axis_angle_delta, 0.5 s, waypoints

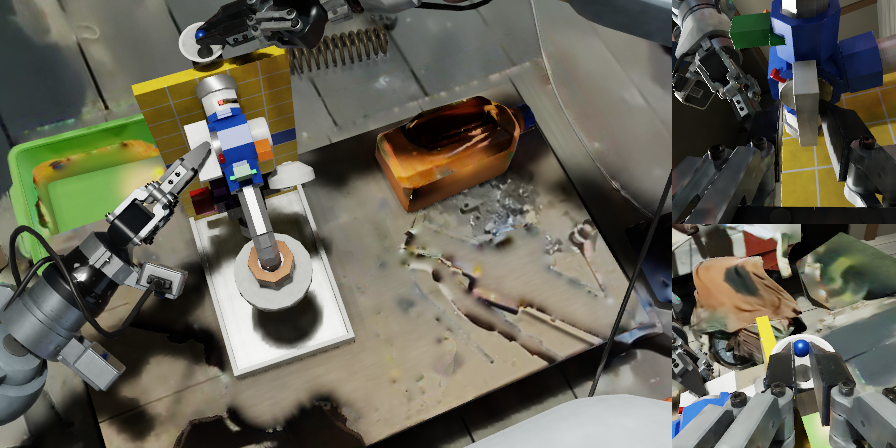R 562 -32 365, 30 85 -43, 94 -33 0, 11. L 486 11 291, 40 -89 21, 38 -5 -93, 24. Camera 100 30 984, 35 -15 -92, -39 -92 0

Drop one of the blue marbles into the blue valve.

right position: 0.3 -0.1 0.1; rotation: 0.50 -0.25 -0.83 0.3; gripper: 0.0
left position: 0.0 0.0 0.0; rotation: -0.08 -1.00 -0.05 0.1; gripper: 2.4
